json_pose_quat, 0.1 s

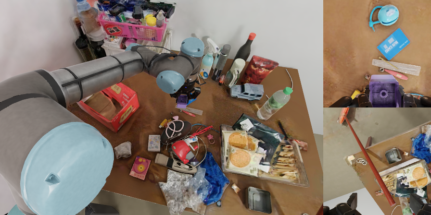R 372 -372 434, 47 -1 -88, 3 100 1, 88. L 656 188 124, -1 0 -100, 50 -87 0, 45. Camera 231 5 809, 42 30 -86, 58 -81 0
{"right": {"position": [0.372, -0.372, 0.434], "rotation": [0.240, 0.016, 0.971, 0.000], "gripper": 0.088}, "left": {"position": [0.656, 0.188, 0.124], "rotation": [0.001, -0.966, -0.259, 0.003], "gripper": 0.045}}

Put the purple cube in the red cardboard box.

{"left": {"position": [0.658, 0.190, 0.151], "rotation": [0.000, -0.965, -0.261, 0.001], "gripper": 0.006}}
